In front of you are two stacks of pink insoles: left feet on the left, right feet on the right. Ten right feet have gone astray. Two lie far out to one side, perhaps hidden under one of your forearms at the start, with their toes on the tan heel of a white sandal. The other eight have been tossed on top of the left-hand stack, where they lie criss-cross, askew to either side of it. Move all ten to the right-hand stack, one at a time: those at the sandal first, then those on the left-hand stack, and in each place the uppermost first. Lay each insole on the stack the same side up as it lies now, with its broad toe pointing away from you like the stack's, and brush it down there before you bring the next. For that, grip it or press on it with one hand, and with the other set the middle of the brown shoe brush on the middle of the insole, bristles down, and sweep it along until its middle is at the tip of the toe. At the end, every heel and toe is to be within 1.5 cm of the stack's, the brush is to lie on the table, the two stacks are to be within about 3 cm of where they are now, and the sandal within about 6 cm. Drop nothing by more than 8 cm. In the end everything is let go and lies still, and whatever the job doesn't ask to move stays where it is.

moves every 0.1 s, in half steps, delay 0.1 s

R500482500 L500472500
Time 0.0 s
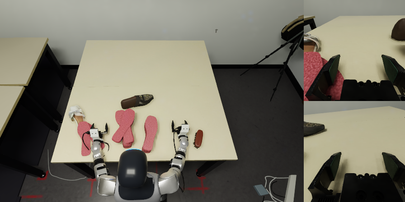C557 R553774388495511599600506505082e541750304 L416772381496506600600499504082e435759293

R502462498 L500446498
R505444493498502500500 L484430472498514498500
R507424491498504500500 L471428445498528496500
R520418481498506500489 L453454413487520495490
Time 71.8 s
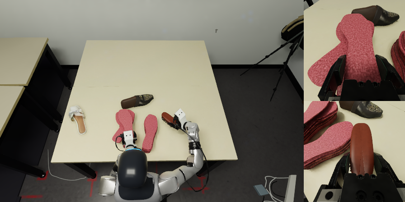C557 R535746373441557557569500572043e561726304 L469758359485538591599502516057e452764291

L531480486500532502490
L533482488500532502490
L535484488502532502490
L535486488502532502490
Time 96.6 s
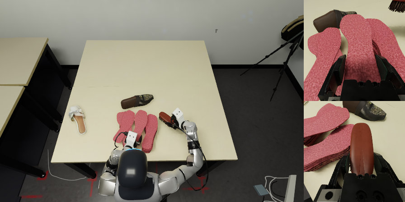C557 R529743372439557555568502574043e560726305 L485753353530542585593505464057e446759298

R408496469501486508490 L585506486499486506490e578498511
R414504468501486506490 L571514487500478502490
R424510469499488506490 L549518492504476503490
R445512477498492504490 L516518502507482505490
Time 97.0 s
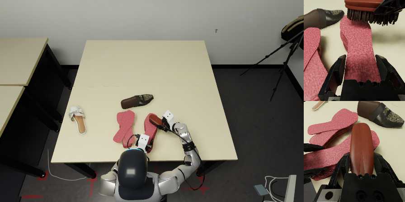C557 R514743367433555549561504579043e558730306 L500755349528545585594505466057e457760299

R457510481500494504490 L507514505506490501490
R476506489 L495508507504494502490e504506485
R487502494 L495502507e508506487
R494500499 L495496507
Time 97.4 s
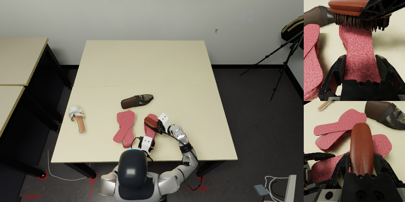C557 R508745364430554547559505580043e556733307 L502758348523544587595507471057e458761297

R494500499 L493496507
R494500499 L493496507
R494500499 L495494507
L495494505
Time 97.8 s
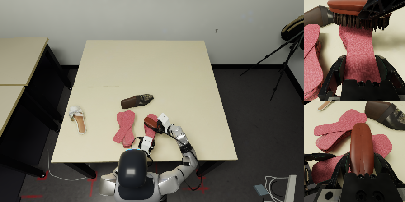C557 R508745364430554548559505580043e556733307 L501758349523544587595507471057e459761296

L497496504
hold
hold
hold
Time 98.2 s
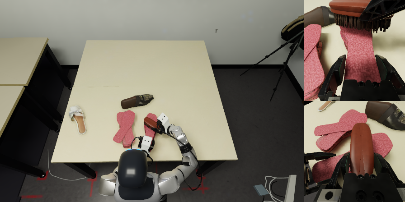C557 R507745364430554547559506581043e556733307 L501758349522543587596507472057e459761296

hold
R489510493498496500490
R476520487498492500490
R476532485498492500490
R483540490
R493536495
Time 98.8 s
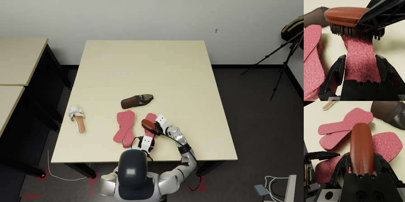C557 R504748362427553543555508583043e555735306 L501758349522543588596508472057e459761296

R498530500
R501520508
R504516516500504498490
R510516531498508496490
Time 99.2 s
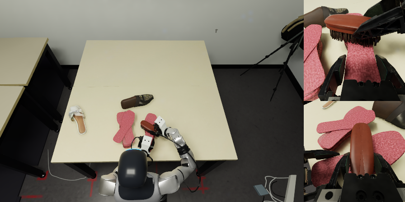C557 R502751362427552544555507583043e554737306 L501758350521543588596508473057e459761297

R512514545496510497490
R514516563496514497490
R515516575496516497490
R516516583496516497490
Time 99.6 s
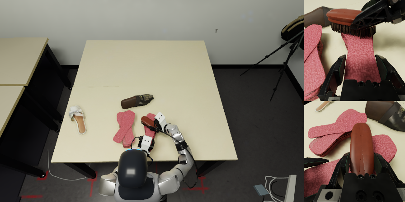C557 R503751371429552548559507580043e551735310 L501758350521543588596508473057e459761297

R521518586495518495490
R518520578495516495490
R519520572495516495490
R517520556497512494490
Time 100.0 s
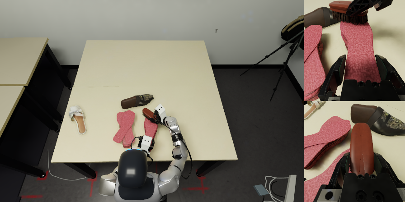C557 R504751385434552553566508575043e543730318 L501758350521543588596508473057e459761297

R517520544497510494490
R515518524497506494490
R513516510497504494490
R510514499497502494490
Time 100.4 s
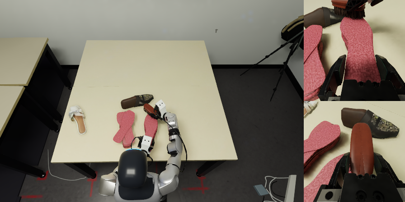C557 R505752393436552557570509571043e536726322 L501758350521543588596508473057e459761297

R506512497497500494490
R504512498497500494490
R506512497497500494490
R504512498
